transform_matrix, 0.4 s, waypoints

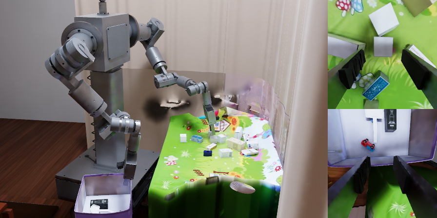R 323 -545 90, -26 10 -96, -38 90 20, 34. L 569 164 78, 19 8 -98, 40 -91 0, 54. Camera 943 -1737 923, -32 88 -34, 94 34 0
right matrix: -0.887 -0.384 -0.258 0.323 -0.420 0.902 0.100 -0.545 0.195 0.197 -0.961 0.090; gripper: 0.034
left matrix: 0.895 0.404 0.189 0.569 0.395 -0.915 0.084 0.164 0.207 -0.001 -0.978 0.078; gripper: 0.054

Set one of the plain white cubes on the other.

right matrix: -0.886 -0.384 -0.259 0.323 -0.420 0.902 0.099 -0.545 0.196 0.197 -0.961 0.090
left matrix: 0.905 0.383 0.186 0.579 0.375 -0.924 0.080 0.168 0.203 -0.002 -0.979 0.024; gripper: 0.053
